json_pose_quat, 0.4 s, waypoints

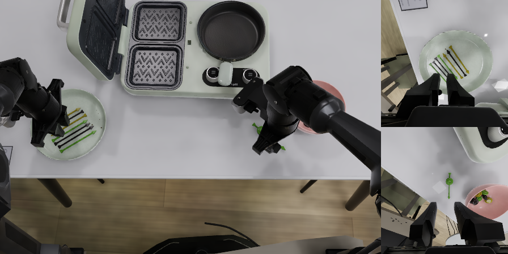R 259 -154 80, -2 -7 -100, 74 -67 3, 37. L 295 321 58, -8 -7 -99, 99 -14 -7, 11. Camera 2 -4 857, 34 4 -94, 0 -100 -4
{"right": {"position": [0.259, -0.154, 0.080], "rotation": [0.029, 0.913, 0.406, -0.026], "gripper": 0.037}, "left": {"position": [0.295, 0.321, 0.058], "rotation": [0.000, -0.754, -0.655, 0.052], "gripper": 0.011}}

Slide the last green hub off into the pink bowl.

{"right": {"position": [0.261, -0.151, 0.064], "rotation": [0.042, 0.913, 0.405, -0.028], "gripper": 0.038}, "left": {"position": [0.292, 0.303, 0.062], "rotation": [-0.038, -0.816, -0.575, 0.050], "gripper": 0.010}}
